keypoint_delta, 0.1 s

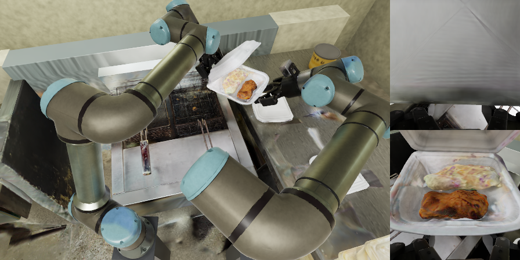R 238 628 593, -59 71 39, 55 0 83, 69. L 91 630 693, 53 77 -36, -56 -1 -83, 69. Camera 982, -1 82 57, 100 1 0

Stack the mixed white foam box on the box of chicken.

R513511511497499490498499501 L507511502503500498504499508
